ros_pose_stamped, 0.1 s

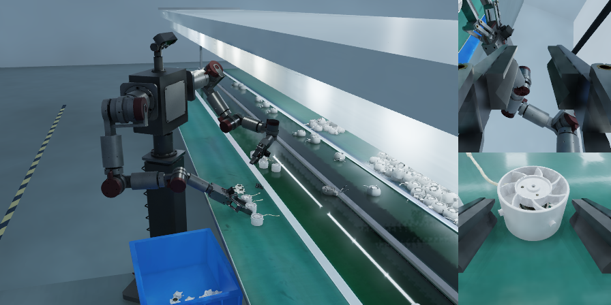R 469 -194 16, 77 37 -52, 44 -90 1, 60. L 421 22 169, 0 -100 -1, 31 -1 95, 25. Camera 934 -1742 871, -32 88 -34, 94 34 0
right_pose: {position: {x: 0.4692, y: -0.1939, z: 0.0157}, orientation: {x: -0.848, y: -0.198, z: -0.480, w: 0.107}}
right_gripper: {position: 0.0599}
left_pose: {position: {x: 0.4215, y: 0.0224, z: 0.1694}, orientation: {x: 0.701, y: 0.112, z: -0.112, w: 0.695}}
left_gripper: {position: 0.0254}

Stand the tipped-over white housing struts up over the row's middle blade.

right_pose: {position: {x: 0.4686, y: -0.1941, z: 0.0175}, orientation: {x: -0.848, y: -0.198, z: -0.480, w: 0.107}}
right_gripper: {position: 0.0614}
left_pose: {position: {x: 0.4216, y: 0.0224, z: 0.1695}, orientation: {x: 0.701, y: 0.111, z: -0.112, w: 0.695}}
left_gripper: {position: 0.0260}
